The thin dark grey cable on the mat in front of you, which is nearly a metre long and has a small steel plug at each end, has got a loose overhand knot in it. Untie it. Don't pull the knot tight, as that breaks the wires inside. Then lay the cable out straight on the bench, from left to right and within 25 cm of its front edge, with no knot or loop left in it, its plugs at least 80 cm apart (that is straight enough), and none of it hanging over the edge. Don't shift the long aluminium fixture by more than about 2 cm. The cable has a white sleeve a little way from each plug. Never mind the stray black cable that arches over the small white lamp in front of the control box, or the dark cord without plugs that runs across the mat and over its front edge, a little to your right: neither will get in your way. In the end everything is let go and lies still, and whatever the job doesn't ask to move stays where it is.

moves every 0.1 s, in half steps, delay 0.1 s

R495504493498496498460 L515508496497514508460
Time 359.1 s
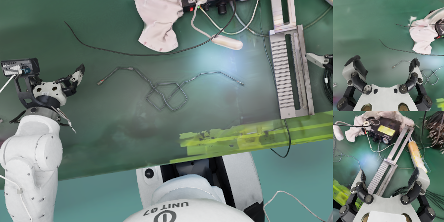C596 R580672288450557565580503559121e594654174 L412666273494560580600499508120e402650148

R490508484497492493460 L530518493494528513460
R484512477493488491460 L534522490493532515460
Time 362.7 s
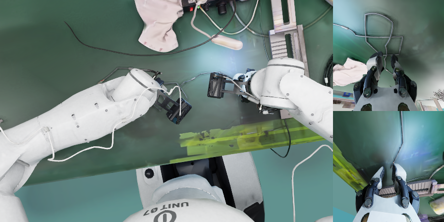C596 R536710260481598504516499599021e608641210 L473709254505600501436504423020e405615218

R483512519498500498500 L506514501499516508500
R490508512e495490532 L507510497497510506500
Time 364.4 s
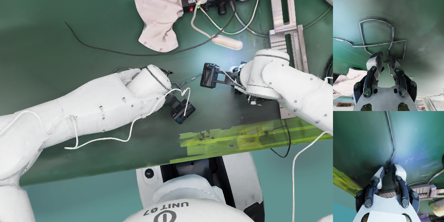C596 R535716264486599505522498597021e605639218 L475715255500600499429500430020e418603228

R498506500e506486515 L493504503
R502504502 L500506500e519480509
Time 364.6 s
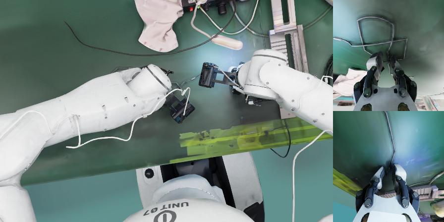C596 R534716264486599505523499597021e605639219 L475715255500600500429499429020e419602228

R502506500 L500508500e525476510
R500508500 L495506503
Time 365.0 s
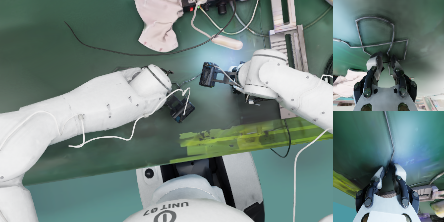C596 R535717265487599505523498597021e605638220 L475716256499600500429499429020e422600229

R500500500 L500500500
R500500500 L500500500
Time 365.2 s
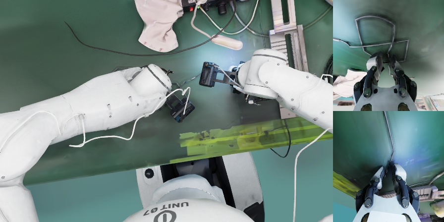C596 R535717265487599505523498597021e605638220 L475717256499600500429500429020e422600229

hold
hold
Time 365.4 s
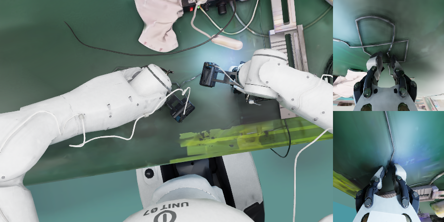C596 R535717265487599505523498597021e605638220 L475717256500600500429500429020e422600229

R498502502 L500504500
R498506502 L500506500
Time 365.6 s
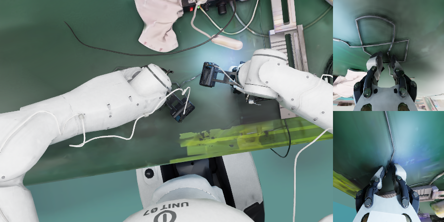C596 R534717265487599505522498597021e605638220 L475717256500600500429500429020e422600229

R500504500 L500506498
R500504500e503492507 L501504496e510492504
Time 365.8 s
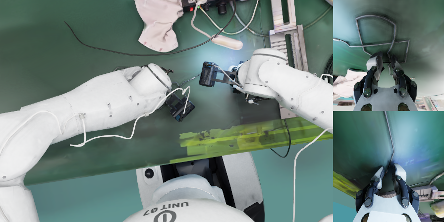C596 R534717265487599505522498597021e605638220 L475717256500600500429500429020e423600229

R500504500e503492507 L501504496e510492504
R502504498 L499504496
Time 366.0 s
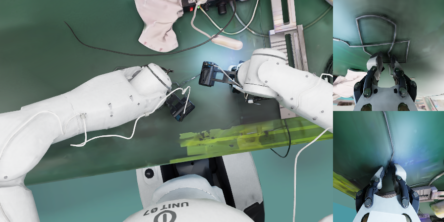C596 R534717265486599505522498597021e605638220 L475717256500600500429500429019e423599230

R502504498 L499504496
R502504498 L499504496
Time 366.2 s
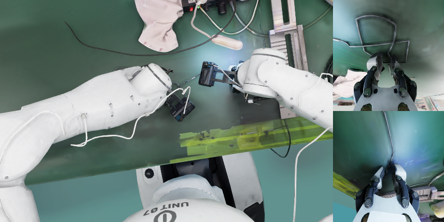C596 R534717265486599505522498597021e605638221 L475717256499600500429500429019e424599230

R502504498 L499504496
R502504498 L499504496
R502504498500500500478 L499504496500500500480
R502504498500500500478 L499504496500500500480
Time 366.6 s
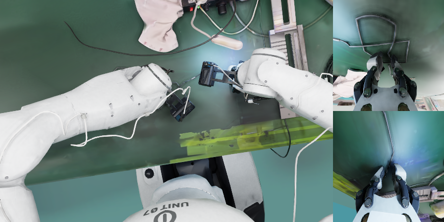C596 R534717265486599505522498597015e605638221 L475717256500600500429500429014e424599230

R505504497500500500491 L499502496500500500491
hold
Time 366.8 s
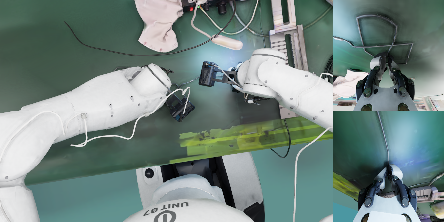C596 R534717265486599505522498597002e605638221 L475717256500600500429500429002e424599230

hold
hold
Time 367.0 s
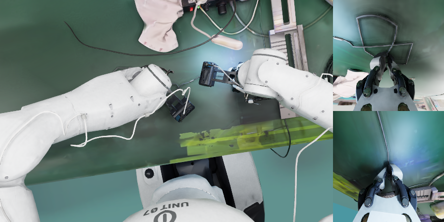C596 R534717265486599505522498597002e605637221 L475717256500600500429500429002e424599230

hold
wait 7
R502500498 L503490494486496486498
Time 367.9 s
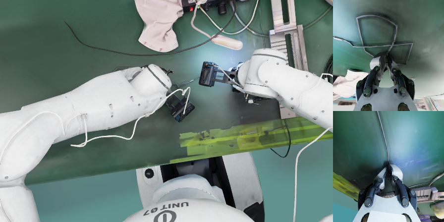C596 R534717265486599505522498597002e605637221 L475717256500600500429500429002e423599230

L505478493474494471498
R503500496 L503472496471490467498
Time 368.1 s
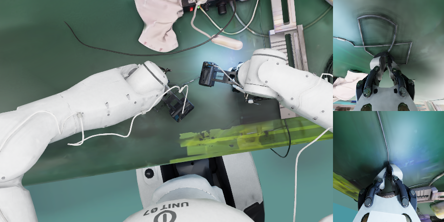C596 R534717265486599505522498597002e605637221 L475716255507600493430500429002e421599229

R503500496 L502470502471490467498e482488497
R503498496 L501470504473488467498e492490499
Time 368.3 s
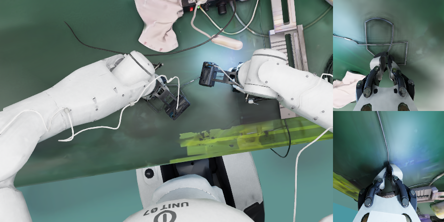C596 R534717265486599505522498597002e606637221 L477712253524595478433500426002e418598228

R501498496e504486511 L495472507475490469498
Re506484513 L497474506473490467498
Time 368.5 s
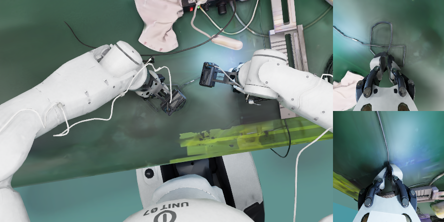C596 R534717265486599505523498597002e606637221 L477709253533590472434501424002e417598228

R500498498 L497476504473490467498
R498496498 L498478500471490469498
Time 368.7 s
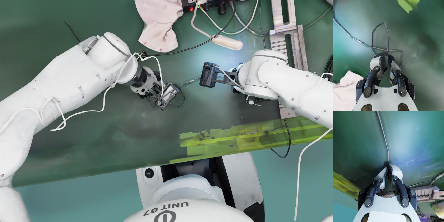C596 R535717264486599505523498597002e606636222 L477705253548579462437501422002e417601228

R498496498 L498478500471490469498e520538499
R498496500 L497456495485478483498e469482493
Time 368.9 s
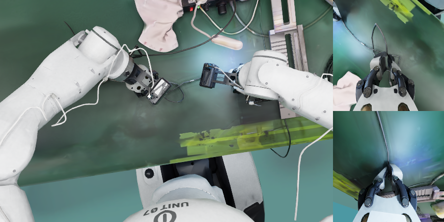C596 R534717264486599505522498597002e606636222 L478702253559568456440499420002e416603227

R500496500 L493436491498466500498
R500496500 L494424489506470513498
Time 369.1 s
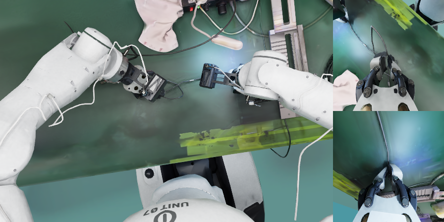C596 R535717264487599505522498598002e607635222 L476697252564568463452498412002e411599225

R500496500e504484511 L498432489510478526498
R498494498e506482513 L500440490512484535498e484394487
